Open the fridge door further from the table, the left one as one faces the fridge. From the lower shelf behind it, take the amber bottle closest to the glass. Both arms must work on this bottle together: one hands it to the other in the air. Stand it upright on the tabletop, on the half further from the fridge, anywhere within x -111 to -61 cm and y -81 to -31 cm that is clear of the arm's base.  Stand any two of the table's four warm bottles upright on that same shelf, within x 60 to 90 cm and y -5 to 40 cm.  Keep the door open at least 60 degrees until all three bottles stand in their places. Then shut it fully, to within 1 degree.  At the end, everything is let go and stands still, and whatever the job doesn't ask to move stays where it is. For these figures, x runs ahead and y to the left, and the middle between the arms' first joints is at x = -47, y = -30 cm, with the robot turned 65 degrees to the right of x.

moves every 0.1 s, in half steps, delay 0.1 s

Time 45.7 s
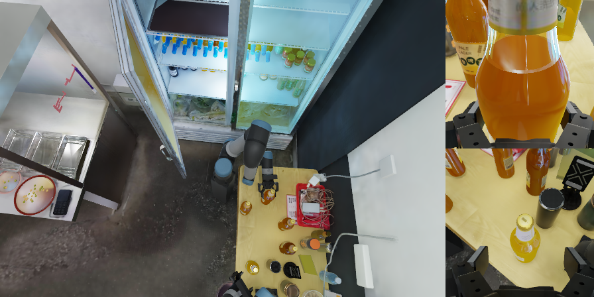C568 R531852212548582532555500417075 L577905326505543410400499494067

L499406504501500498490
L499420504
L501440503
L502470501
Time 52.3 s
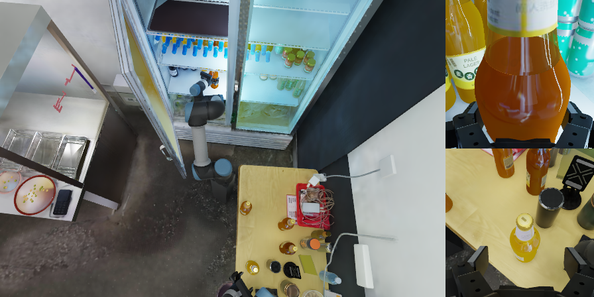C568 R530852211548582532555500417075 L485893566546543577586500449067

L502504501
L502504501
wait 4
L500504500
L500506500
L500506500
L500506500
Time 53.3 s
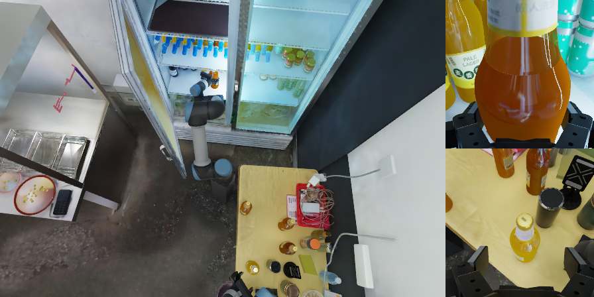C568 R530852211548582532555500417075 L485894567546543578586500449067

L500506500498500499518
L500506500498500499518
L500504500498500499518
L498504499497500501511
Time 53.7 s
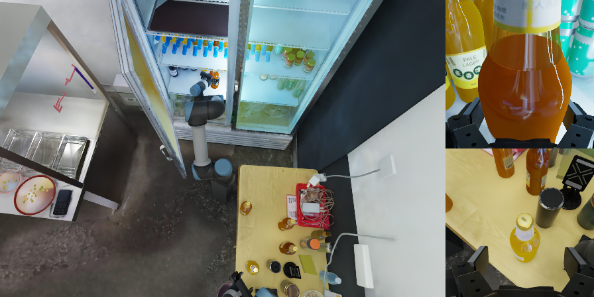C568 R530852211548582532555500417075 L485894567546543578586500449079

L496500492
L491494485
L480478465
L468468450
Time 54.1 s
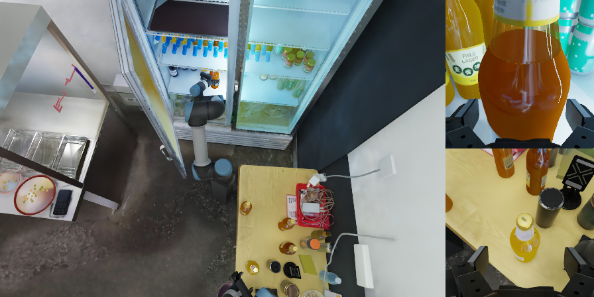C568 R530852211548582532555500417075 L484894565546544577586500449085

L462460427
L464460414499504502500
L486472395495514504500
L507484387491524506500
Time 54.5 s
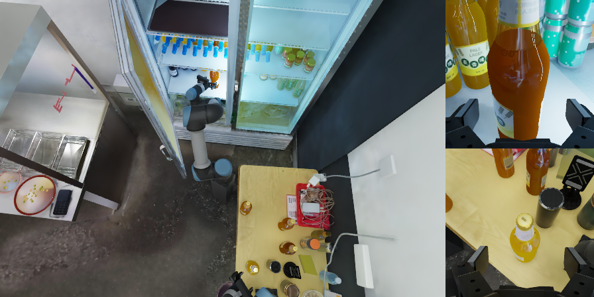C568 R530852211548582532555500417075 L479888552547545576585500447085

L538506377489534509500
L556518372487540513500
L568526365486544514500
L570524364486546514500
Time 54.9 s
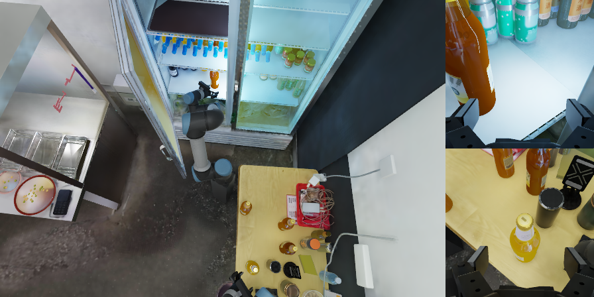C568 R530852211548582532555500417075 L488891527560555557569500428085

L571522363490546515500
L573522364492548516500
L573522364493550514500
L573520364493552514500
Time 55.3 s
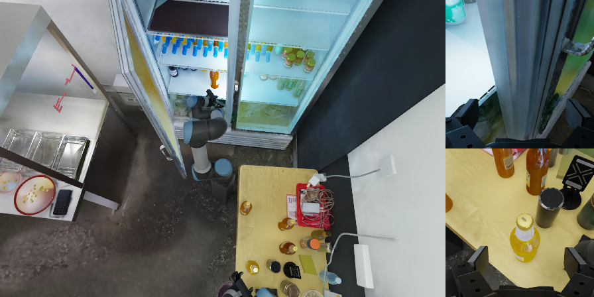C568 R530852211548582532555500417075 L499895505568564537548500412085

L573516361496554514500
L573514361498556513500
L571512363501558510500
L574512362499560509500
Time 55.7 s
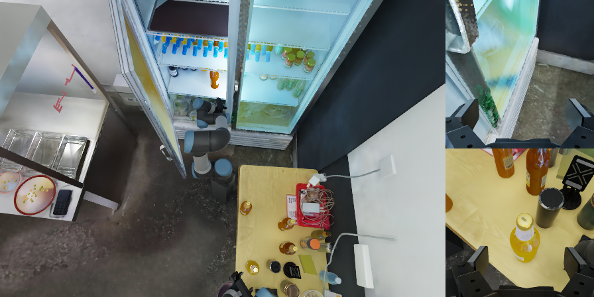C568 R530852211548582532555500417075 L514899477570571507510500401085

L576506363500562507500
L576504363501564506500
L574500367502566501500
L573498368500566500500
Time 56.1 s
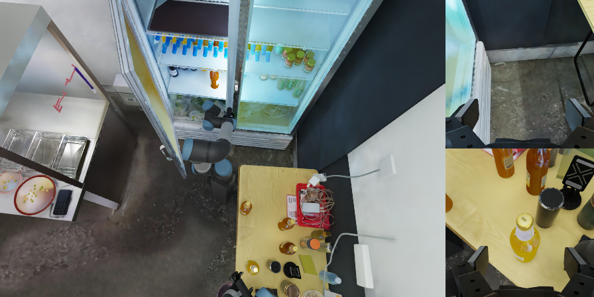C568 R530852211548582532555500417075 L526900455566573483475500403085

L570492372499568497500
L568492372499568497500
L564490374496568495500
L559490374496566495500
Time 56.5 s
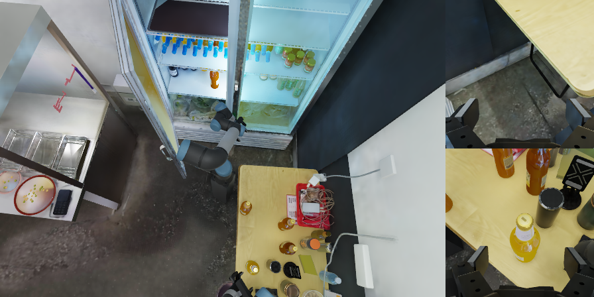C568 R530852211548582532555500417075 L539899432554572456437500422085

L554490378493566496500
L550490377493566496500
L545490381491568496500
L542490382489566495500
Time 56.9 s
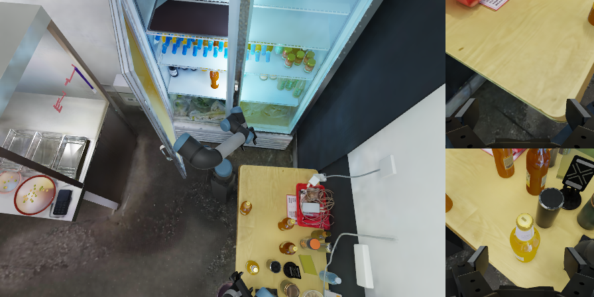C568 R530852211548582532555500417075 L549897409532569435411499455085

L538490384489566495500
L536492384488566497500
L530492386488568500500
L527494386487566501500
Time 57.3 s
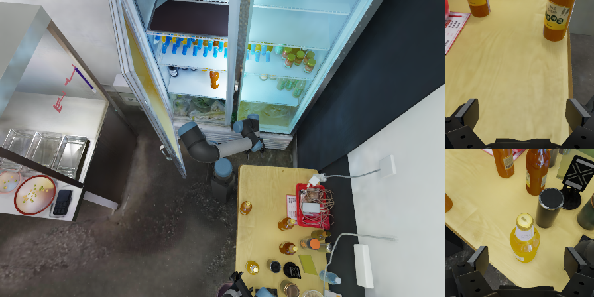C568 R530852211548582532555500417075 L556896388503563422400500496085

L526496385487566501500
L524496384486566503500
L519498383488566504500
L518498382488566507500
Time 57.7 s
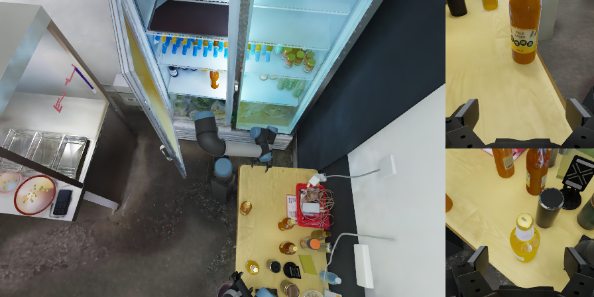C568 R530852211548582532555500417075 L561895367469556424407500538085

L513498382488564507500
L512498381490564508500
L507500385493558507500
L503500390493556507500
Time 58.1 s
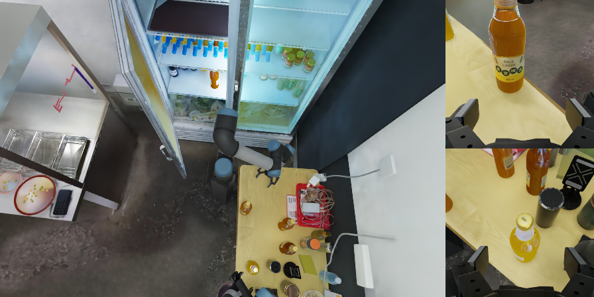C568 R530852211548582532555500417075 L563895345438549440430500572085

L497500400494550508500
L493500405496546507500
L491500422498536506500
L492500435497532505500
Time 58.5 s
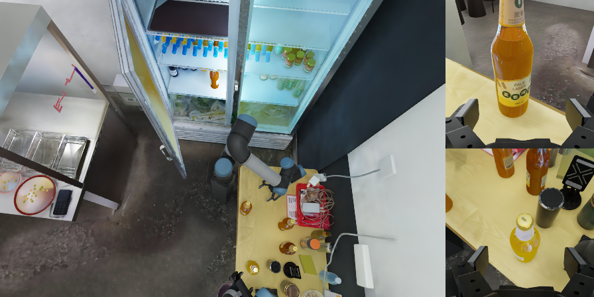C568 R530852211548582532555500417075 L563896327420544460456500590085

L494500458498522503500
L495500471499514502500
L496500488
L498498496
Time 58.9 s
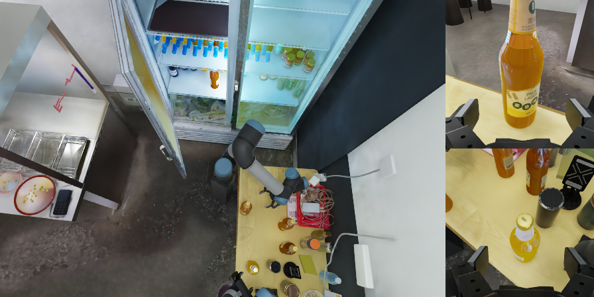C568 R530852211548582532555500417075 L562896319414542471468500595085

hold
hold
L489504495
L478510493
L452522482498502499500
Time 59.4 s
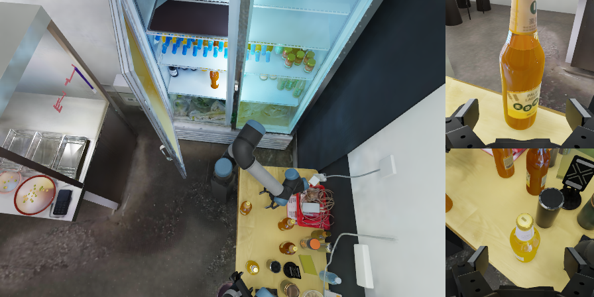C568 R530852211548582532555500417075 L561896318414542471468500595085

L432530476
L416536471
L416538471497500501500
L426534475
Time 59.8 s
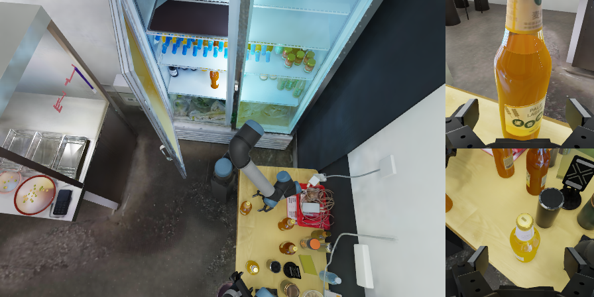C568 R530852211548582532555500417075 L547903314414542472469501595085

L435528479
L452520485
L460516488
L476510493
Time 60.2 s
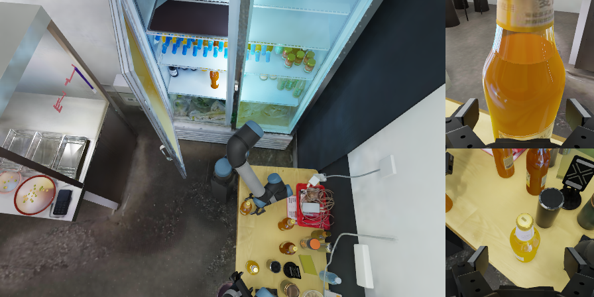C568 R530852211548582532555500417075 L538907310414542471469502595085

L482506495
L494500498500500500460
L496498499500500500460
L499498502500500500460
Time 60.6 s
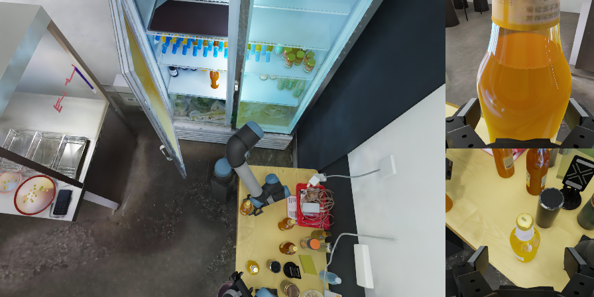C568 R530852211548582532555500417075 L535909310414542471469501595074

L499498502500500500460
L500498500500500500460
L500498500500500500460
L500492500
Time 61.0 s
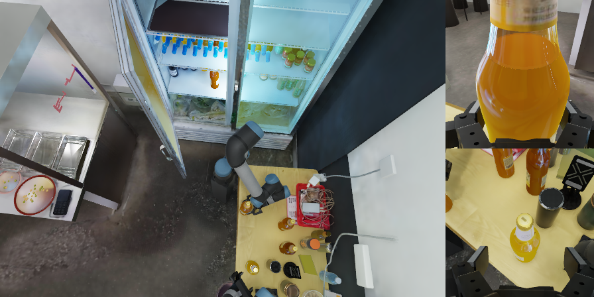C568 R530852211548582532555500417075 L535908310414542472469501595066

L500484500
L503458499
L506436499
L507414500500498500490
L509406501
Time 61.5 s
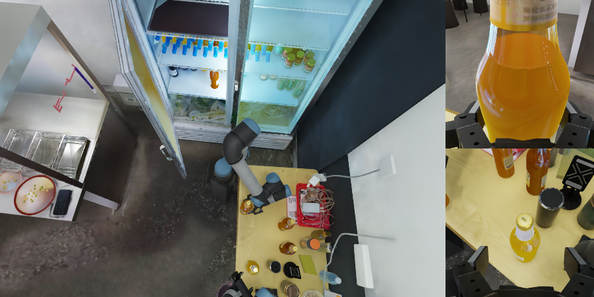C568 R530852211548582532555500417075 L535900310414542472469501595066

L508422503
L507444500500498500490
L504474501
L503488499
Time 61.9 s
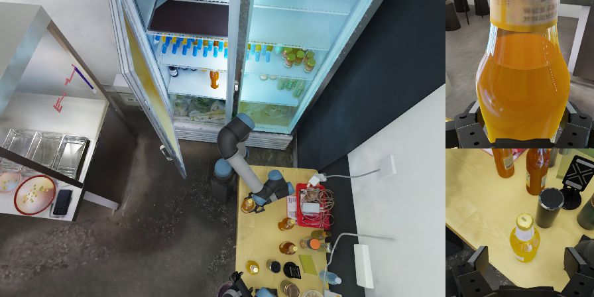C568 R530852211548582532555500417075 L536888310414542471468500595066

hold
hold
L503496499
L503496499
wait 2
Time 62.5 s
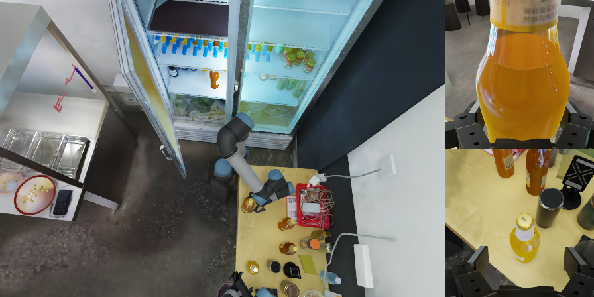C568 R530852211548582532555500417075 L537887310414542471468500595066

hold
L500494493500496500490
L500488486500490500490
L500474474500478500490
L500466467500468500490
L507456464502458501490
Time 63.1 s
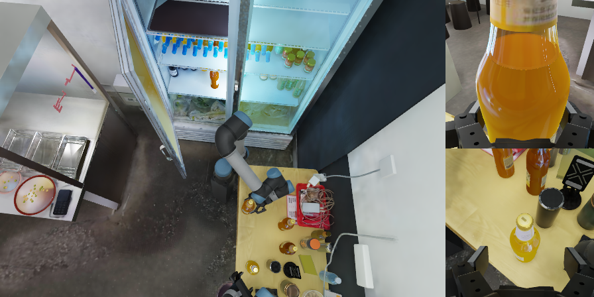C568 R530852211548582532555500417075 L537884307417542463460501592066

L514452468502454501490
L525450480502452501490
L532454492500452500490
L547456519500448500490
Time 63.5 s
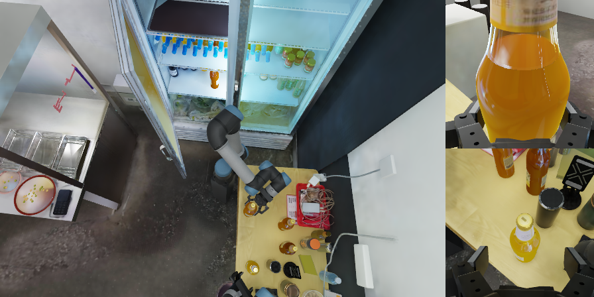C568 R530852211548582532555500417075 L540875302431542441435500576066

L556456539500444500490
L567462573500440500490
L568470593499438502490
L567486621500440500490
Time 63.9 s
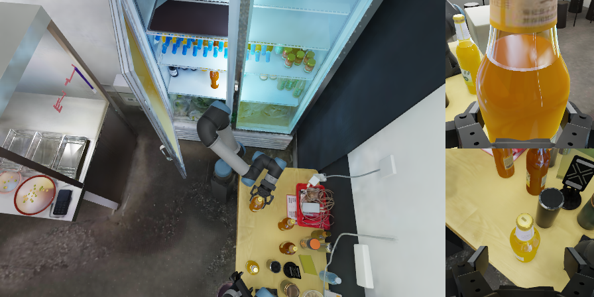C568 R530852211548582532555500417075 L551868310456542421413500548066

L560498631500440500490
L552518640500442500490
L548532642500440500490
L543544641500440500490
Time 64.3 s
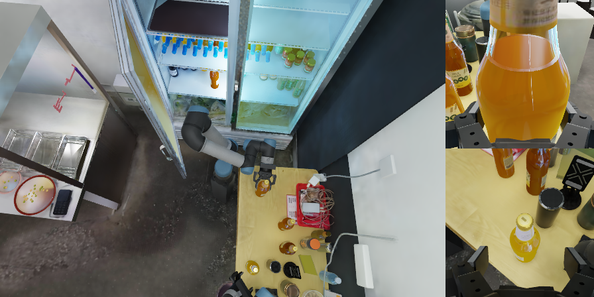C568 R530852211548582532555500417075 L562868334489542410401500512066

L539550641500438500490
L532554641500438500490
L526554642500436500490
L515548644500436500490
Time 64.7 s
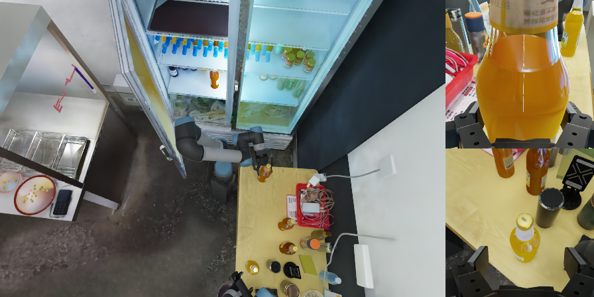C568 R530852211548582532555500417075 L569877361525542413404501473066

L506546648499436502490
L490536649499436502490
L480532650499436502490
L465522647500438500490
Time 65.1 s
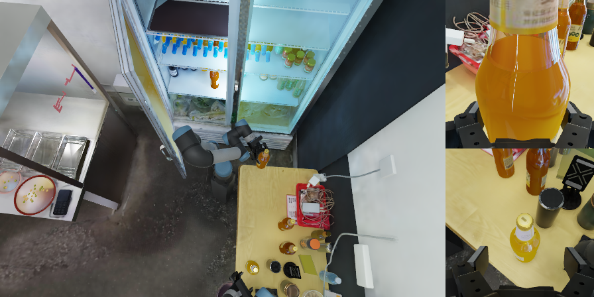C568 R530852211548582532555500417075 L569884388558542430423500437066

L457518649500438500490
L444512643500440500490
L435510642499440502490
L425506635500442500490
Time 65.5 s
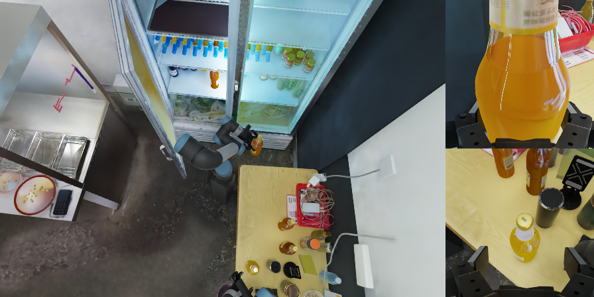C568 R530852211548582532555500417075 L561887414580542457453500412066

L421502635500444500490
L414500630500446500490
L409500627500448500490
L402500622500450500490
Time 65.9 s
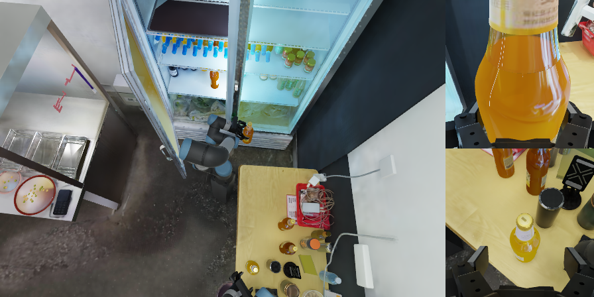C568 R530852211548582532555500417075 L544887442590542491491500400066

L399500620500450500490
L394498617499452502490
L391500615500452500490
L388498611500456500490
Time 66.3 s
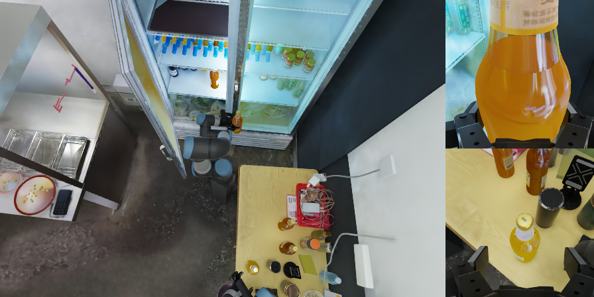C568 R530852211548582532555500417075 L527886460589542516518500402066

L387500610500456500490
L386498607499456502490
L386500607500456500490
L385500606500458500490
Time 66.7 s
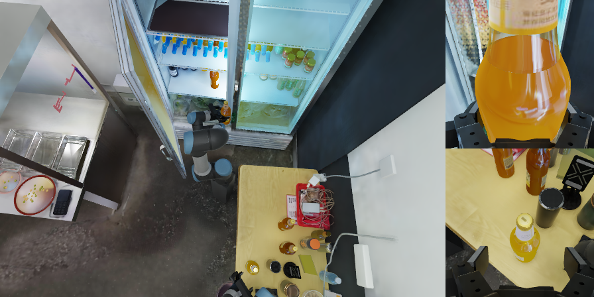C568 R530852211548582532555500417075 L507886480581542540545500411066

L382502607500458500490
L381500604500458500490
L381500604500458500490
L381502604500460500490
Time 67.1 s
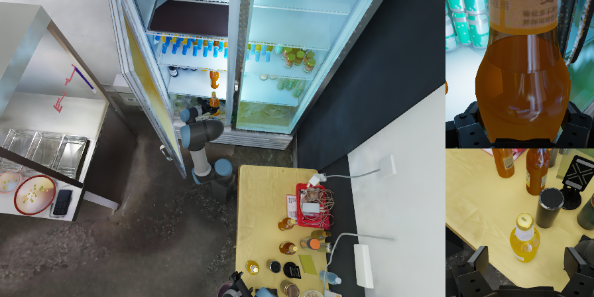C568 R530852211548582532555500417075 L485886500568542561567500426066

L381504604499460502490
L380504603500460500490
L379504600500458500490
L379506600500458500490
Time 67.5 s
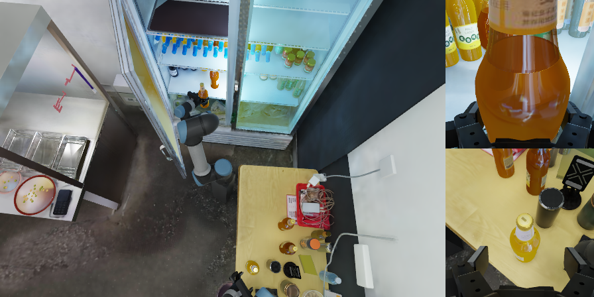C568 R530852211548582532555500417075 L463886518550542576583500445066

L379506600500458500490
L398508603500464500490
L420510607500468500490
L460512615502478501490
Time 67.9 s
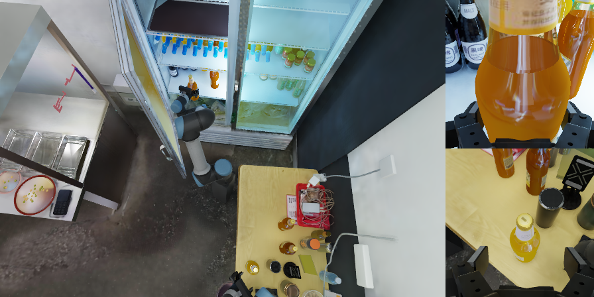C568 R530852211548582532555500417075 L443887537530542586594499467066

L488512619502486501490
L516514614
L525512607
L526514591
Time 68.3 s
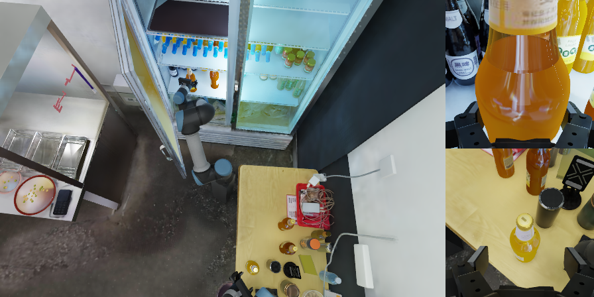C568 R530852211548582532555500417075 L440888557523542588597500475066

L523514578
L516518552
L512518537
L508518517
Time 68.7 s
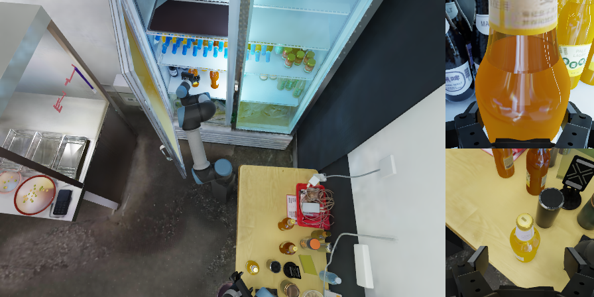C568 R530852211548582532555500417075 L444891570523542588597500475066

L506516509
L503512502
L503508502
L503504502
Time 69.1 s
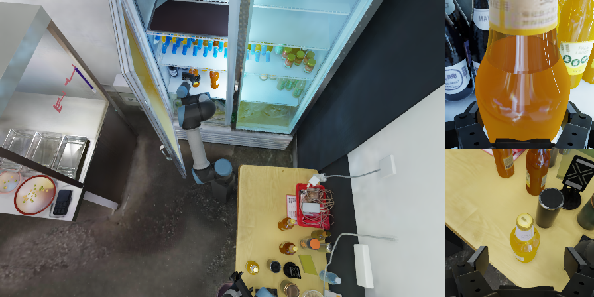C568 R530852211548582532555500417075 L444893571523542588597500475066

L503502502
L503504502
hold
hold
hold
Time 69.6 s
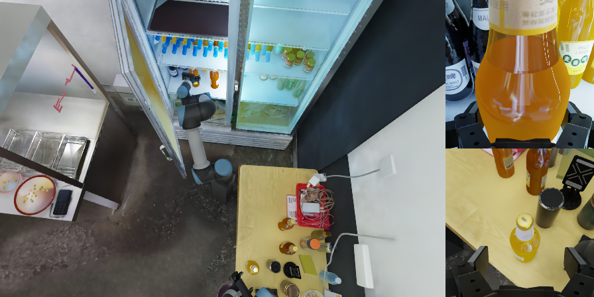C568 R530852211548582532555500417075 L444893571523542588597500475066

hold
L500502500498500499519
L500500500498500499519
L500500500498500499519
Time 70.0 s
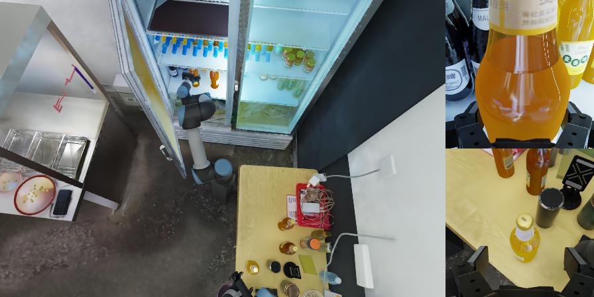C568 R530852211548582532555500417075 L444893571523542588597500475070

L500498500500500500512
L498494492
L495492485
L489482462
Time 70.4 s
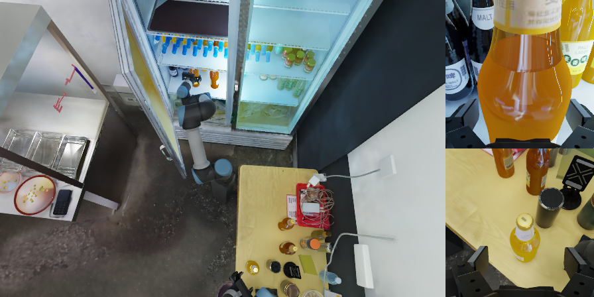C568 R530852211548582532555500417075 L444893571523542588597500475085

L484472444
L479458416
L477452404499500502500
L482448385493500503491
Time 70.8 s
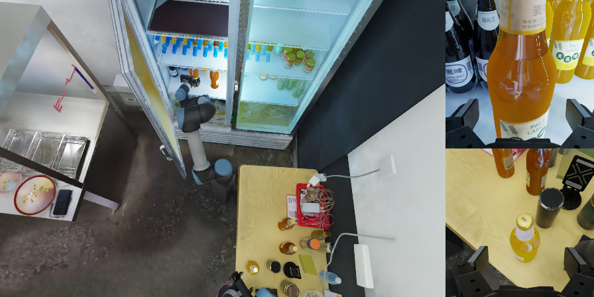C568 R530852211548582532555500417075 L442888560523542588597500475085

L488446377489498502491
L498446365485498505479
L502448360482496505487
L506454353482496505475
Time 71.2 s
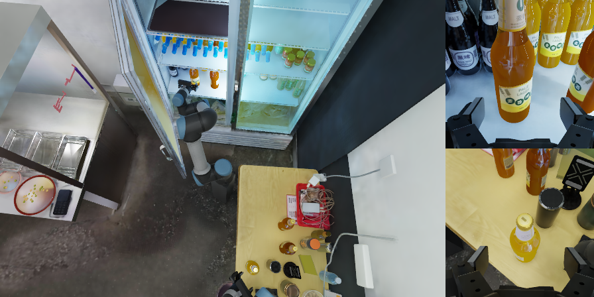C568 R530852211548582532555500417075 L442878535521550584597500476063

L506456353481494504487
L507458351483494503476
L507458351483494503487
L505460350486492503475
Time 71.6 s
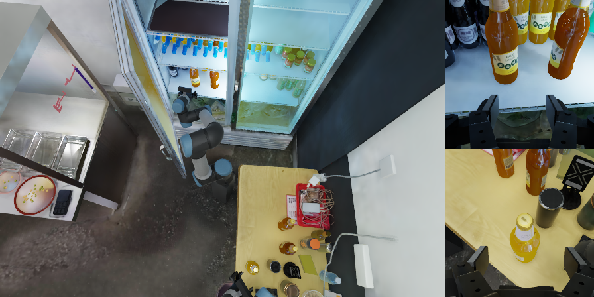C568 R530852211548582532555500417075 L443871511518559579598500478042

L507460351488490504486
L505460350491488503475
L506460353492488502486
L504460352493488500479
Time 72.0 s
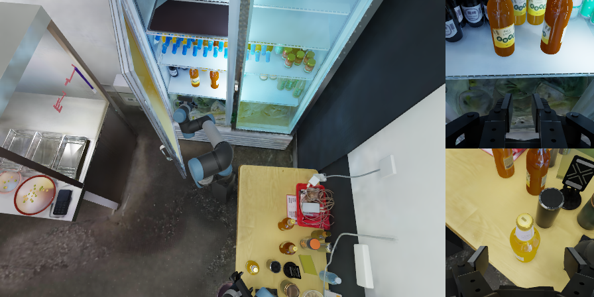C568 R530852211548582532555500417075 L445862482511565575599500485009

L504462352494486501491
L504464352497486501491
L505464350497484501500
L505464350498484499500
